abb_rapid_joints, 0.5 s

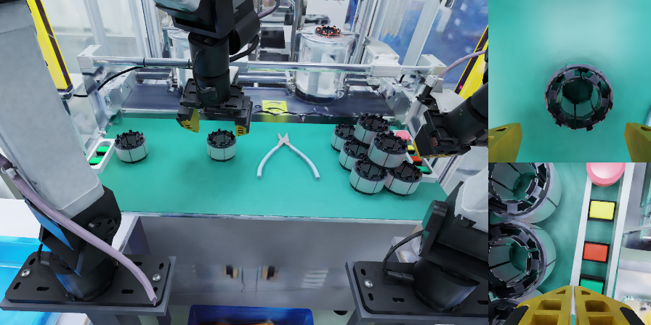R joints -29 77 40 -37 -18 -33, 250 -311 30, 38 15 -91, 12 -99 -11, 0. L joints -32 89 59 -47 -7 -25, 274 84 55, 25 -1 -97, -10 -99 -2, 72. Camera -208 29 376, 77 0 -64, 2 -100 2
T_ROB_R: MoveAbsJ [-29.4,77.4,40.1,-37.2,-18.0,-32.7], vmax, fine, tool0;
T_ROB_R: g_MoveTo 0.0;
T_ROB_L: MoveAbsJ [-31.8,89.2,58.6,-46.9,-6.8,-25.3], vmax, fine, tool0;
T_ROB_L: g_MoveTo 72.1;

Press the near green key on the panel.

T_ROB_R: MoveAbsJ [-29.7,76.1,40.9,-37.8,-14.6,-34.4], vmax, fine, tool0;
T_ROB_L: MoveAbsJ [-32.4,88.2,59.4,-46.6,-7.1,-25.9], vmax, fine, tool0;
T_ROB_L: g_MoveTo 72.8;
